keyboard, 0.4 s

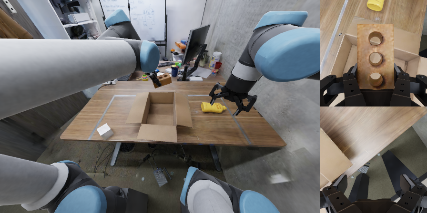R 269 316 288, -2 100 -2, 74 0 -67, 85. L -19 284 467, 45 89 11, 23 0 -97, 48. Camera 615, -1 72 69, 100 2 0

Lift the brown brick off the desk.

R> a8 r7 w11 e2 j1 L> x40
